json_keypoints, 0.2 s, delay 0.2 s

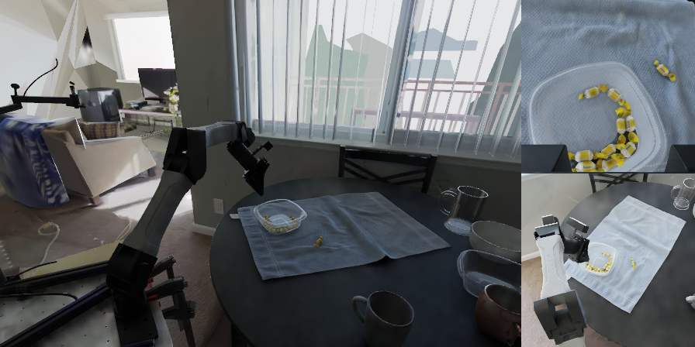R 469 194 139, 49 -47 -74, -45 -86 25, 22. Camera 7 -527 587, 50 77 -40, 84 -54 0
{"arm": {"points": [409.7, 249.8, 227.4, 478.0, 211.6, 134.0, 459.1, 175.6, 144.3]}}

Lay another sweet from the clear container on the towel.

{"arm": {"points": [403.9, 256.2, 210.7, 468.0, 214.7, 115.8, 449.6, 179.4, 127.9]}}
